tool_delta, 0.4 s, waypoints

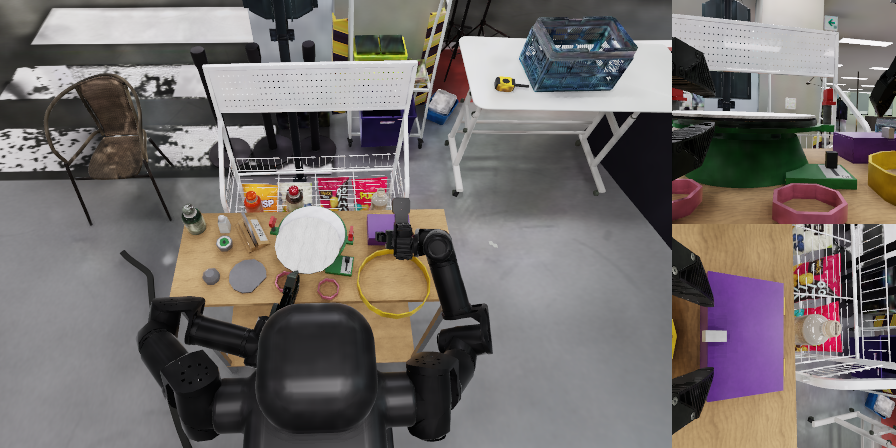R 197 1169 721, 0 79 61, 100 -1 0, 58. L -114 1166 565, 24 1 97, 2 100 -1, 26. Camera 1361, 1 84 55, 100 -1 0

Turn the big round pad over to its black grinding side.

R500500500500500500499 L499506518501501503499
